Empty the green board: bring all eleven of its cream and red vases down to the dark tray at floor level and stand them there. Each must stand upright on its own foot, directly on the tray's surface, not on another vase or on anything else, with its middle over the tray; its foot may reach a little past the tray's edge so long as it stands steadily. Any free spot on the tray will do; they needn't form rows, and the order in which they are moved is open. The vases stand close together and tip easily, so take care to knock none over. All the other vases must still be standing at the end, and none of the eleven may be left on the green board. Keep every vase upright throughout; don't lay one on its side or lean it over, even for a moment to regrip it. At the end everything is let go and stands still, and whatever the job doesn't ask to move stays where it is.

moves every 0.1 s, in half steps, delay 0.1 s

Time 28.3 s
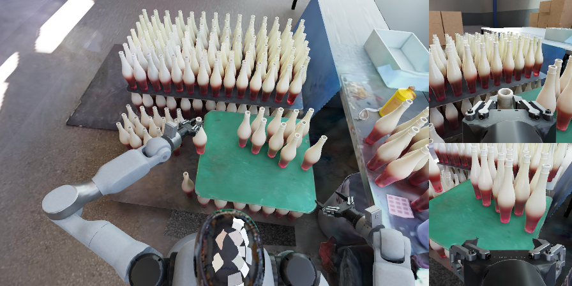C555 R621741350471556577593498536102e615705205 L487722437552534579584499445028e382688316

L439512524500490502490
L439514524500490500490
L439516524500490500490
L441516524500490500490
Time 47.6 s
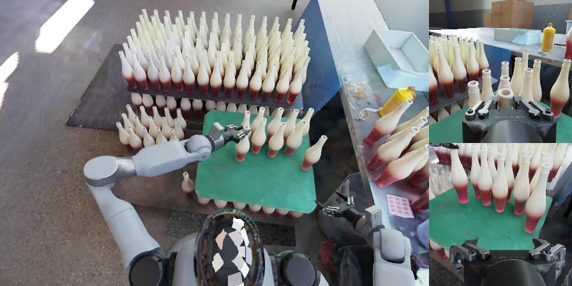C555 R621741350471556577593498536102e615705205 L544720423574534558562499422028e406683341

L427506521500488502490
L449506513500492502490
L455506511500494502490
L452506509500492500490
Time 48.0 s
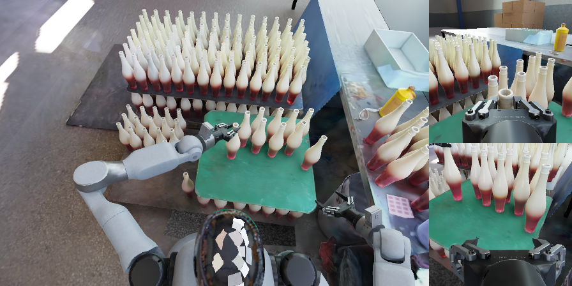C555 R621741350471556577593498536102e615705205 L532721427569534563568499426028e400683336

L441506516498490500490
L443506516498490502490
L441506516500490502490
L441504514500490502490
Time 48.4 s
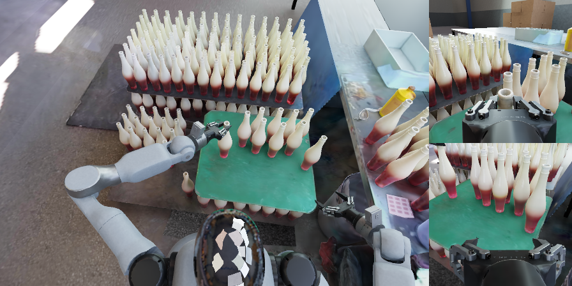C555 R621741350471556577593498536102e615705205 L521721430565534568572499431028e395683332

L441506516500490500490
L443504516500490500490
L441506516500490502490
L441506514498490502490
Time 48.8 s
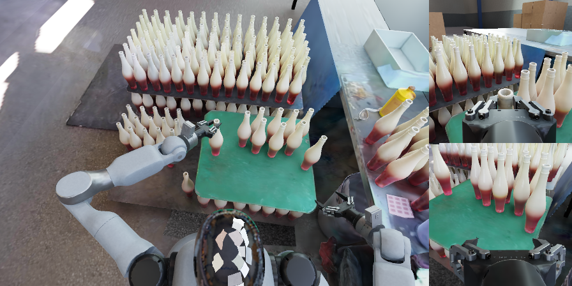C555 R621741350471556577593498536102e615705205 L509721433560534573577499437028e390684326

L441504516498490502490
L441504516500490500490
L441506516500490500490
L439506518500490502490
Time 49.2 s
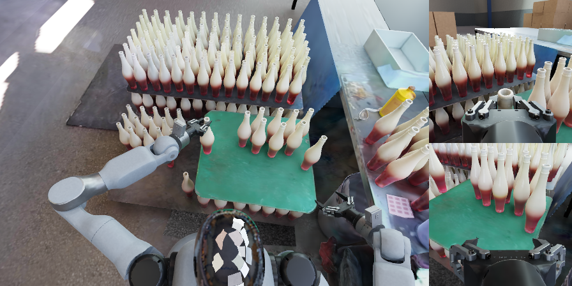C555 R621741350471556577593498536102e615705205 L497720436555534577582499442028e386684321

L441506518498490502490
L439504518500488502490
L439504518500490500490
L441506516500490500490
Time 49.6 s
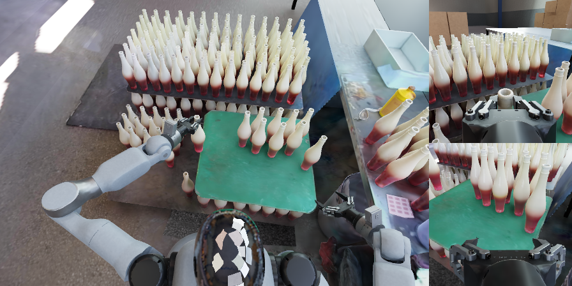C555 R621741350471556577593498536102e615705205 L487721439549534580585499448028e383685317

L439504518500490502490
L439504518500490502490
L437504518498490500490
L439506518498490500490
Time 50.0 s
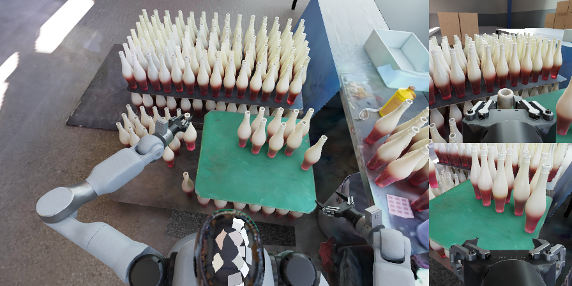C555 R621741350471556577593498536102e615705205 L473721443543534584589499454028e381686313

L439504518500490502490
L439504516500490502490
L439504516498490500490
L439506516498490500490
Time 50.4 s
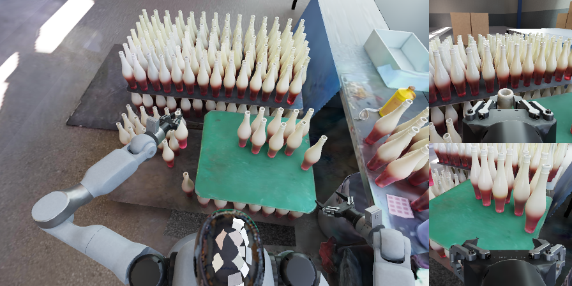C555 R621741350471556577593498536102e615705205 L461721447537534586592499461028e379686309

L439504518500490502490
L439506516500492502490
L439504516498492500490
L437504518498490500490
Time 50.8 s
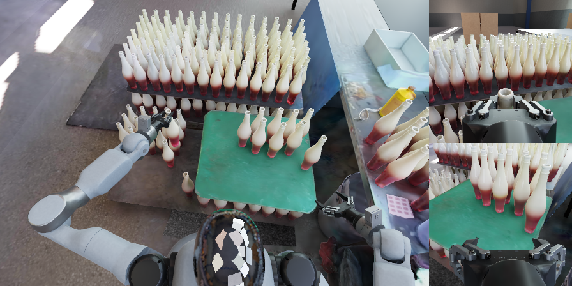C555 R621741350471556577593498536102e615705205 L450721450532534589594499467028e377687306

L433504520500490500490
L429504519500490502490
L423506521500490502490
L445506514498492500490
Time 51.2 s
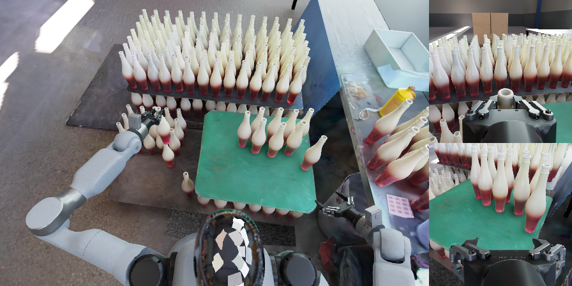C555 R621741350471556577593498536102e615705205 L436721454526534591596499473028e376687304

L451508513498494500490
L449508513498494500490
L437514516498492502490
L437522516498492502490
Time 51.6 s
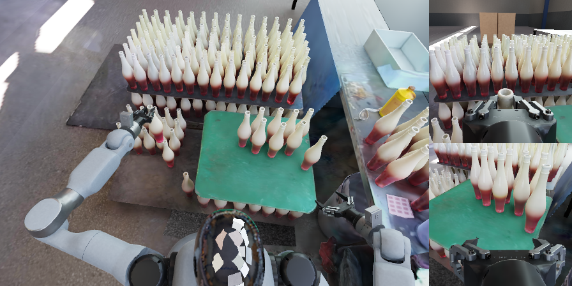C555 R621741350471556577593498536102e615705205 L426721457522534592597499477028e376687303

L443534514498494502490
L445538514500494500490
L449548511498494500490
L457554511
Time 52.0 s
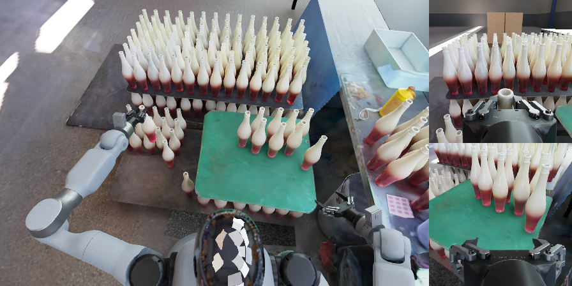C555 R621741350471556577593498536102e615705205 L415726459518534592598499482028e376688303

L464560508498496502490
L472562508
L480568505
L482568503
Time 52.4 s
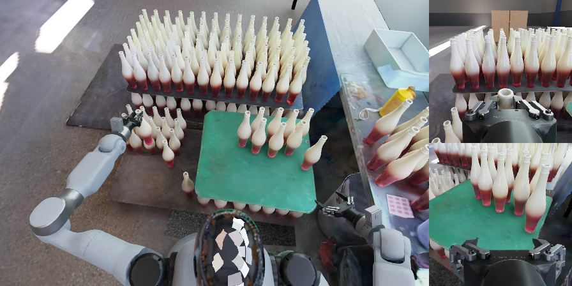C555 R621741350471556577593498536102e615705205 L408736461515534593599499484028e376691305

L488570501498498500490
L492572501
L498572500
L496572498
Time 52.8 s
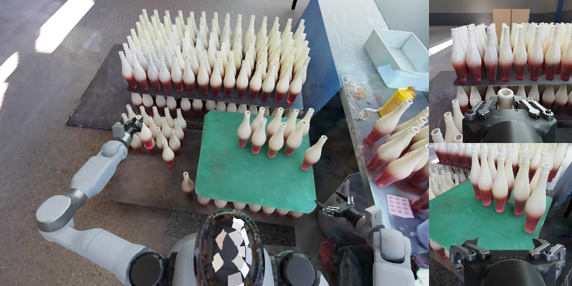C555 R621741350471556577593498536102e615705205 L406748462515534593599499485028e377693307

L498576498
L500582498e516502531
L502586498e518500535
L500564498
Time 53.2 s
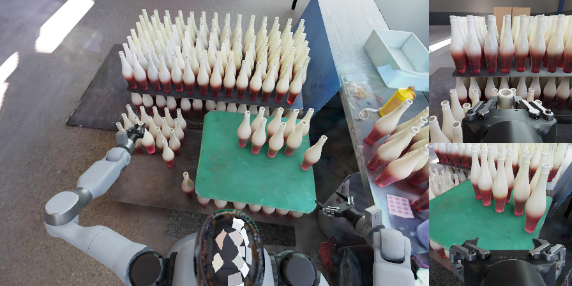C555 R621741350471556577593498536102e615705205 L406761462515533593599499485028e379696311

L496560498
L496570498
L500586496e524514539
L498566496e522502535
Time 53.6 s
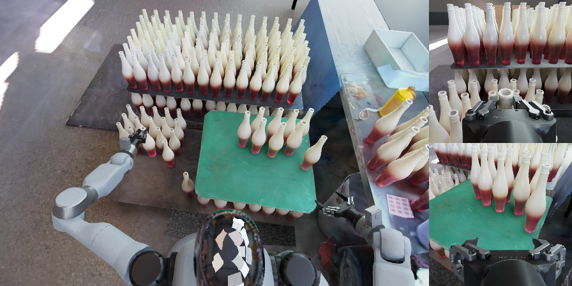C555 R621741350471556577593498536102e615705205 L406773462515533593599499485028e382699316

L498562496
L494564500
L498578496
L498566496e528514534
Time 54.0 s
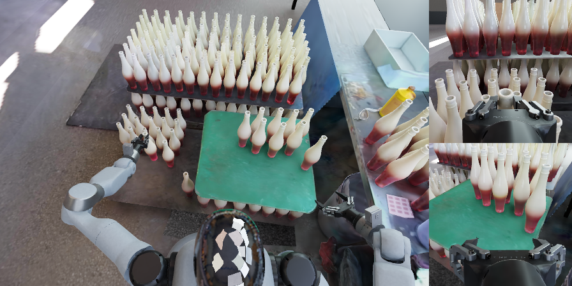C555 R621741350471556577593498536102e615705205 L406786462515534593599499485028e387702322

L496548498e528504534
L498540500
L494534498
L496528496
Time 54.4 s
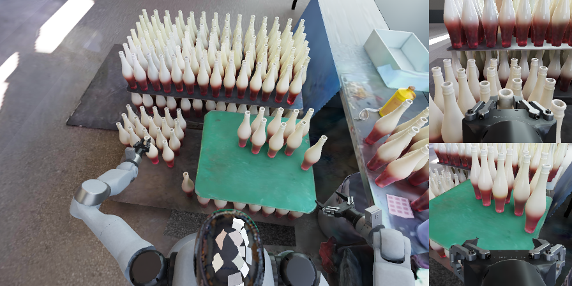C555 R621741350471556577593498536102e615705205 L406794462515534593599499485028e391704328

L498522498e517498519
L500518500e519496523
L502518500
L496518500
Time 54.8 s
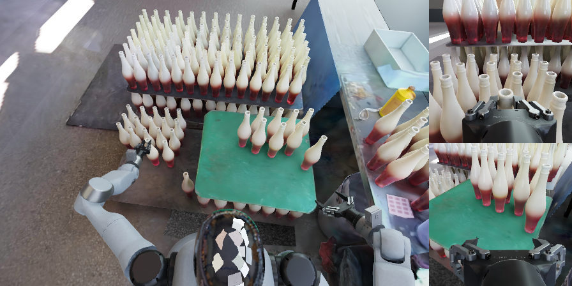C555 R621741350471556577593498536102e615705205 L406798462515534593599499485028e394706330

L496514498
L500516498
L500514500e515500515
L500512500500500500535e515498515
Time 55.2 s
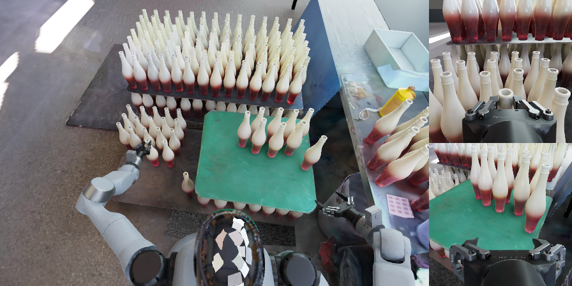C555 R621741350471556577593498536102e615705205 L406801462514534593599499485028e395707331

L500508498498500504535
L496506498498500502530
L502514494496502500512
L501516492
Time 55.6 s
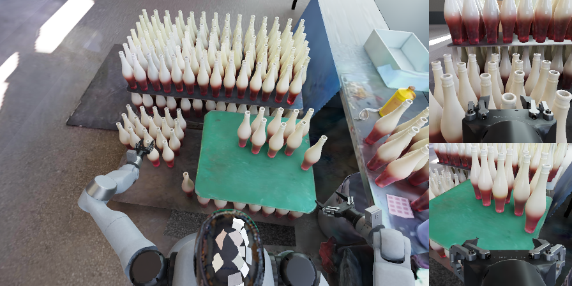C555 R621741350471556577593498536102e615705205 L406800463514533593599499485060e396706333

L499516492
L499516492
L499514492
L499516492
L499516492
L499514492
L499516492
L499516492
L499514492
L499514492
L499516492
L500516494
L500514494
L501514492
L501516492
L501516492
L500514494
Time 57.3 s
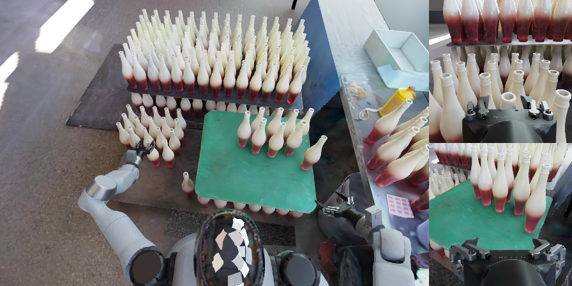C555 R621741350471556577593498536102e615705205 L406800463514533593599499485061e396706333

L500514494
R500498504500502502460 L499494484
R499494508502504506460 L498474474
R497494510504504506469e504476500 L506456470498502502500
R497494510504502504488e506466500 L520452469496504500500
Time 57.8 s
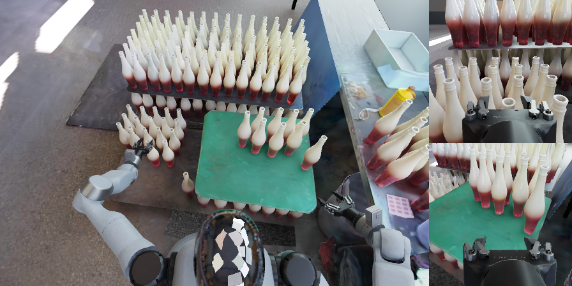C555 R621740351471554579594500535068e616705205 L405794461514533593599500485061e393701331

R496498506 L526456470496504500500
R497494510504500500500 L541464477496506500500
R499492512506502502500 L557474480496508500500
R495490512506502502500e504480502 L563474484496508500500
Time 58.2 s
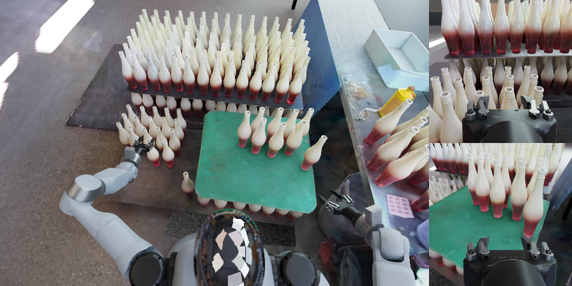C555 R621740353471552580594500533062e616702205 L412783457517533593598499482061e389692326

R497492508e504472500 L539490485496504500500
R495496508502500500500 L539490487496504502500
R495492514506500502500 L549484485496506502500
R493488516508500503500 L565472486496510500500
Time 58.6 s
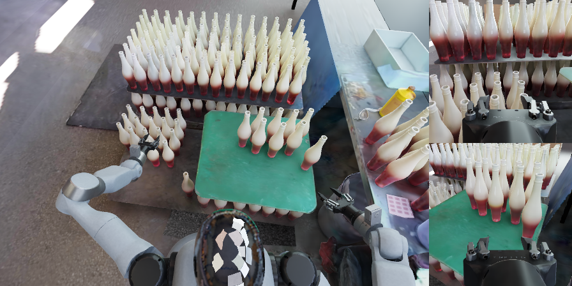C555 R621738354472550582595500532062e617699205 L420778456519533592598500480061e389687326

R497492510 L543490489496506500500e496492492
R497492512504502502500e504492504 L541490489496506502500e496494492
R497490516506504502500e506492504 L549484487496506502500
R495490514 L565472488498510500500
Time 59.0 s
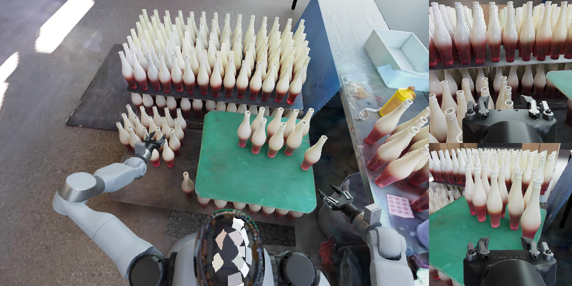C555 R621736357473546585595500531062e617700206 L431771455524533591597500475061e389683324

R495494510504500502500 L545486489498508500500
R495492512504502502500 L543488489496506502500
R495488516506502502500 L553482489496508502500
R493486518506502502500 L567470488498510500500
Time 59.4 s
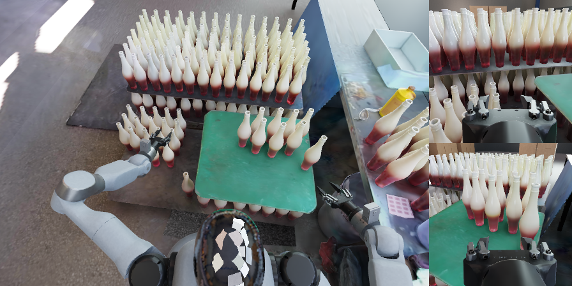C555 R620735360474543586596500529062e618700207 L441764454528533590595499470061e389680324

R495490512 L541488489496506500500
R493490514504502502500 L543488489496508502500
R493486518504502502500 L551482489496508502500
R491486521506502502500e511496509 L565472490498510502500
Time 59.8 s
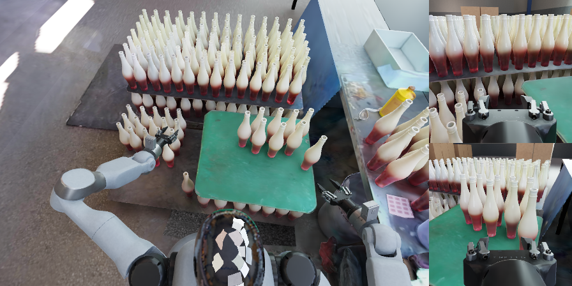C555 R620733362475541588596500527062e619701208 L449759453532533589594499466061e390677324

R495492512e506494506 L544486491498508502500
R493494512502502500500 L541486489496506500500
R493488518 L549482489496508502500
R491486521502502502500 L567470490498512502500
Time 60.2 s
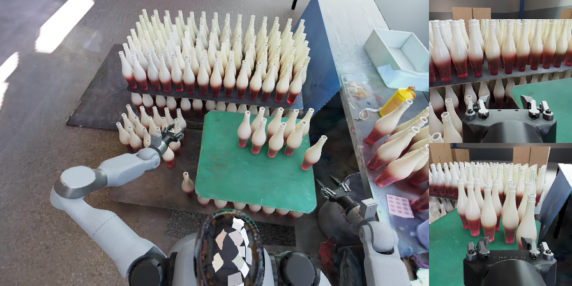C555 R620731365477538590597500525062e620701209 L459753452537534587592499461061e391674325

R495490512 L542486491498506502500
R495492510500502500500 L541488489498506500500
R495492514500504500500 L551484489496508500500
R493486518 L565472490496512502500
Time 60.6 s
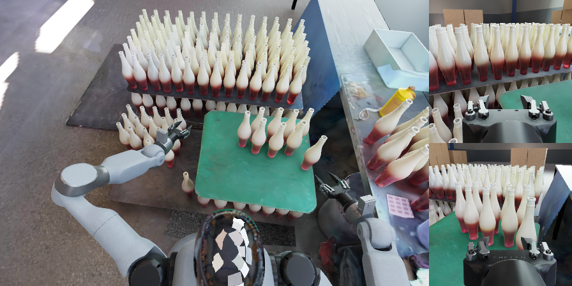C555 R619729369479537590597500523062e622702211 L471745451542533585590499456061e394670326

R493492512e511484509 L542484491498508502500
R497492512500502500500e511480509 L540486491498506502500
R497492514498504500500 L549484489496508502500
R493488516500504500500 L565470490498510500500e513490509
